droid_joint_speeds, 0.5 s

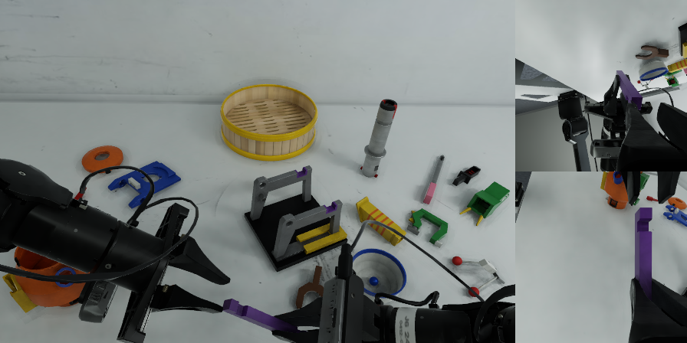R joints 32 95 -23 -49 -44 5, 216 -21 78, 28 81 -51, 96 -20 21, 12. L joints -14 88 -45 -64 60 -48, 227 63 139, -3 -79 -61, 96 -19 21, 27. Camera 14 19 515, 74 -1 -67, 0 -100 1

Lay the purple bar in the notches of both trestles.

[0.00, 0.00, 0.00, 0.01, 0.00, 0.00, 0.90, -0.17, 0.12, 0.05, -0.16, -0.19, 0.13, 0.72]
